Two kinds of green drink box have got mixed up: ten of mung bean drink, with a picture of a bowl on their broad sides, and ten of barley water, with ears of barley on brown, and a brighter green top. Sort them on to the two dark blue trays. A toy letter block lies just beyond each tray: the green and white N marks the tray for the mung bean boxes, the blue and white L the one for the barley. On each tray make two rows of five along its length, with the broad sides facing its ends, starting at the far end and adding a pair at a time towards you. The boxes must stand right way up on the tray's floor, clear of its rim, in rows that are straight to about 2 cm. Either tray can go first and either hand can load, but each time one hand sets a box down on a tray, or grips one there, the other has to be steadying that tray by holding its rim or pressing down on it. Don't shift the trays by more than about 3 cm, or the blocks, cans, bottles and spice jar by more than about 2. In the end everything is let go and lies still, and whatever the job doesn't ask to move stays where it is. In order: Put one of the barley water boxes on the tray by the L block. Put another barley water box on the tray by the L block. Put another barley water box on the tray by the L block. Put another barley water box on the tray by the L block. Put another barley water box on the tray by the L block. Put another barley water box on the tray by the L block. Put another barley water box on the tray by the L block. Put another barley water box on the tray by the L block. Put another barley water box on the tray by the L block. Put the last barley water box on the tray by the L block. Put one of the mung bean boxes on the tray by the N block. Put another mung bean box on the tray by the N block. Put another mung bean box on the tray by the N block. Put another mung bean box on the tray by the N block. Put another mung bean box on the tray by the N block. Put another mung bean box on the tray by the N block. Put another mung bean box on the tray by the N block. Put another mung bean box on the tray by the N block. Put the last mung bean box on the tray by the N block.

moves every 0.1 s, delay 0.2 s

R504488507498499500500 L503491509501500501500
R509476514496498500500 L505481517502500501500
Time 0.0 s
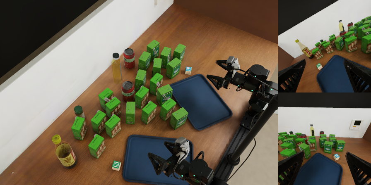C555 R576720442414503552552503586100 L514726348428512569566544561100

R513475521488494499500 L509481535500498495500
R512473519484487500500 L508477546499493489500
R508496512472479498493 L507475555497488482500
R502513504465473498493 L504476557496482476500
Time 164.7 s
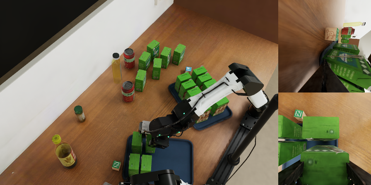C555 R507757366448585504511503599055 L489772334506545589507411544000

R490500498499501503490 L510519492490504498500
R493507498499500501490 L510519492490504498500
R494503498 L510520492490504498500
R496503499 L510520492490504498500
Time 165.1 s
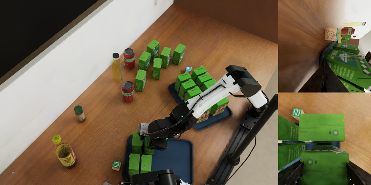C555 R505759365447585503511503599055 L489772334506545589507411544000

R496503499 L510520492490504498500
R497503499 L510520492490504498500
R496502499 L510520492490504498500
R497503499 L510520492490504498500
R497502500 L510521492490504498500
R497502500 L510521492490504498500
R498502499 L510521492490504498500
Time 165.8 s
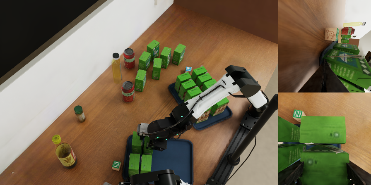C555 R505759365446584503511504599055 L489772334506545589507411544000

R498502498 L510521492490504498500
R499502499 L510521492490504498500
R500502500 L510521492490504498500
R501502500 L510521492490504498500
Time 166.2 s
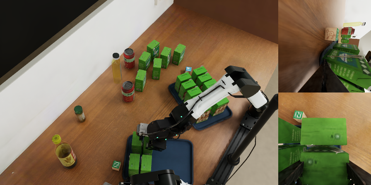C555 R504759365446584503511504599055 L489772334506545589507411544000

R501502499 L510521492490504498500
R501501499500500499525 L510521492490504498500
R501500500500500499525 L510521492490504498500
R499472498499500502519 L510521492490504498500
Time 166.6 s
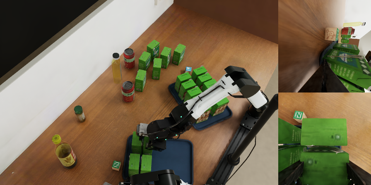C555 R504759365446584503511504599061 L489772334506545589507411544000

R495436496497500507500 L510521492490504498500
R492416495496500510500 L510521492490504498500
R494406496496501512500 L510521492490504498500
R501413503495500511500 L510521492490504498500
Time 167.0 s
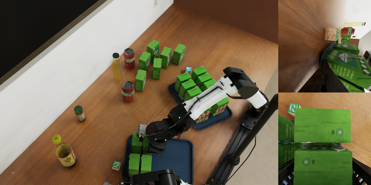C555 R505757365451587504511502599079 L489772334506545589507411544000

R507423509495500510500 L510520492490504498500
R514437530496502508500 L510520492490504498500
R519446548497503507500 L510520492490504498500
R524456570499505506500 L510520492490504498500
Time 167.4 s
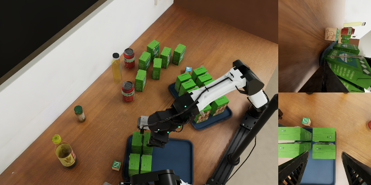C555 R506741366448585501511505599079 L489772334506545589507411544000

R526464578500505505500 L510520492490504498500
R528471577500504505500 L510520492490504498500
R529475574500504504500 L510519492490504498500
R529477572501504504500 L510519492490504498500
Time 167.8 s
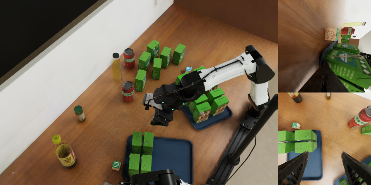C555 R512735392447584506520506598079 L489772334506545589507411544000

R528477571501504504500 L510519492490504498500
R528477570501504504505 L510519492490504498500
R528478570501504504505 L510519492490504498500
R529481569502504504506 L510519492490504498500
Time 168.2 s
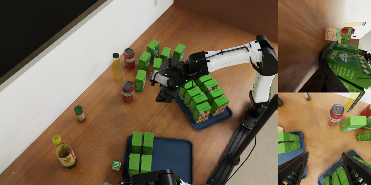C555 R519733419448585511531506595081 L489772334506545589507411544000

R529483567502503504500 L510518492490504498500
R529490567502503503505 L510518492490504498500
R528495567501503503500 L510518492490504498500
R528495567501503503500 L510518492490504498500
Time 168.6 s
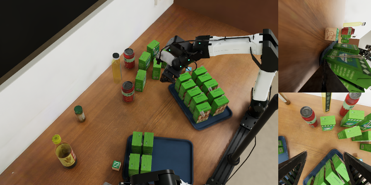C555 R526733446450585517541506591088 L489772334506545589507411544000

R528497566501502502500 L510518492490504498500
R527499566501501501500 L510518492490504498500
R524494568502501503500 L510519492490504498500
R523490567503500504500 L510519492490504498500
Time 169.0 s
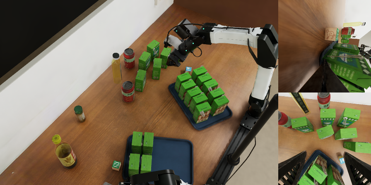C555 R536736472453585521550506587089 L489772334506545589507411544000

R523491565503500504500 L510518492490504498500
R519493554504499503500 L510518492490504498500
R515495543504498501500 L510519492490504498500
R508502521503497501500 L510519492490504498500
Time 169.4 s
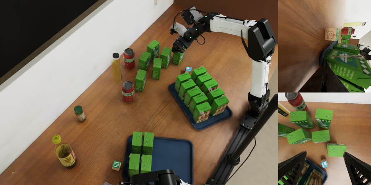C555 R545739496453585524555507583089 L489772334506545589507411544000

R503509506502496501500 L510519492490504498500
R500504498502496502500 L510519492490504498500
R502503493 L510519492490504498500
R503500493 L510519492490504498500
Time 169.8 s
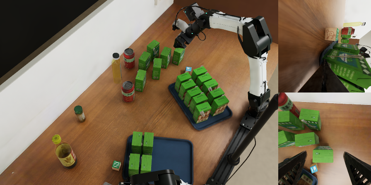C555 R547743503453584526554505584089 L489772334506545589507411544000

R503497494 L510519492490504498500
R503497494 L510519492490504498500
R503497494 L510519492490504498500
R502494496 L510519492490504498500
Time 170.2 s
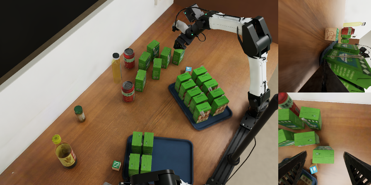C555 R547744502453585525553505585089 L489772334506545589507411544000

R501491498 L510519492490504498500
R501490499 L510519492490504498500
R501490500 L510519492490504498500
R500489501 L510519492490504498500
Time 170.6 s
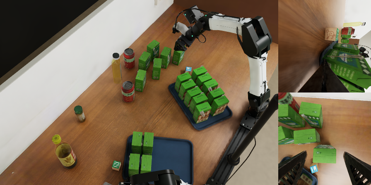C555 R547746501453585523552506585089 L489772334506545589507411544000

R500490501 L510519492490504498500
R500494501 L510519492490504498500
L510519492490504498500
L510519492490504498500
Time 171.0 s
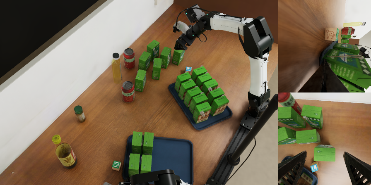C555 R547743501452584524552505585089 L489772334506545589507411544000

L510519492490504498500
L510519492490504498500
R500510500 L510519492490504498500
R501519499 L510519492490504498500
R502536497 L510519492490504498500
R503548495497501498500 L510519492490504498500
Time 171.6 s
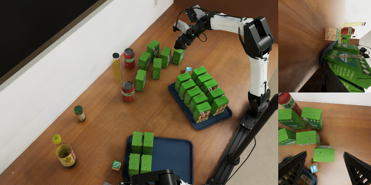C555 R547744502450583526552504585089 L489772334506545589507411544000

R503547495496501497500 L510519492490504498500
R504547494495501496500 L510519492490504498500
R503539495495501496500 L510519492490504498500
R503531495495501496500 L510519492490504498500
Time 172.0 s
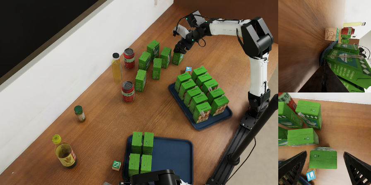C555 R547751502449581528552503585089 L489772334506545589507411544000

R502524495495501496500 L510519492490504498500
R502522496496501497500 L510519492490504498500
R502522496496501497500 L510519492490504498500
R502519496496501497500 L510520492490504498500
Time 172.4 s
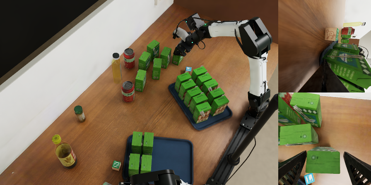C555 R547754501450582527552504585089 L489772334506545589507411544000

R501512497497500498500 L510520492490504498500
R500505498 L510520492490504498500
L510520492490504498500
L510520492490504498500
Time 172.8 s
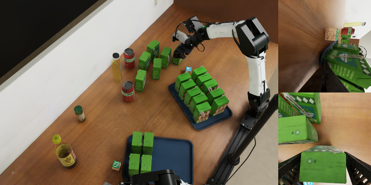C555 R548759501452584525553505585089 L489772334506545589507411544000

L510520492490504498500
R501501500500500499460 L510520492490504498500
R501501500500500499460 L510520492490504498500
R499495502501500501465 L510520492490504498500
R497489504503500502477 L510520492490504498500
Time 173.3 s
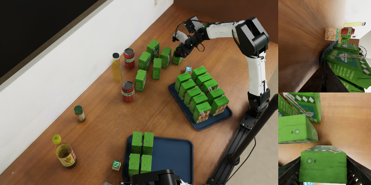C555 R548759501452584524553506585057 L489772334506545589507411544000

R495461503506500504479 L510520492490504498500
R493432503509500507480 L510520492490504498500
R494413490509499507480 L510521492490504498500
R489396483512498510490 L510521492490504498500
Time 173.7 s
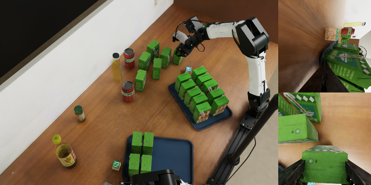C555 R550759498454586522553507584055 L489772334506545589507411544000

R483391470513496511490 L510521492490504498500
R481398459512495511490 L510521492490504498500
R479414449509495510490 L510521492490504498500
R478426445508495509490 L510522492490504498500
